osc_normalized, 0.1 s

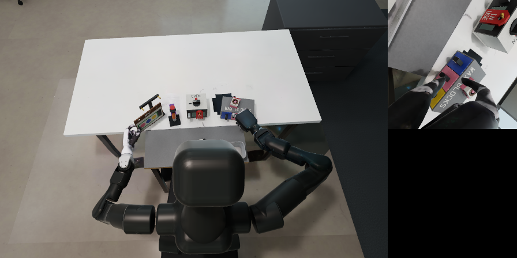R 492 -189 143, 49 24 -84, 65 54 54, 26, tips 1 95 167, 0 141 179, -12 94 122, -29 102 125, -45 106 121. L 488 310 113, 60 -79 16, 80 60 0, 4, tips -2 112 155, -2 147 159, 11 110 106, 31 106 108, 49 108 108. Camera -92 20 1174, 46 0 -89, -2 -100 -1

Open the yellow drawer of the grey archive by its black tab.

[0.017, -0.043, -0.016, -0.169, -0.088, 0.056, 0.30, 0.000, 0.000, 0.000, 0.000, 0.000, 0.000, 0.000, 0.000, 0.000, 0.000, 0.000, 0.000, 0.000, 0.000, 0.000, 0.000, 0.000, 0.000, 0.000, 0.000, 0.000, 1.00, 0.000, 0.000, 0.000, 0.000, 0.000, 0.000, 0.000, 0.000, 0.000, 0.000, 0.000, 0.000, 0.000, 0.000, 0.000]
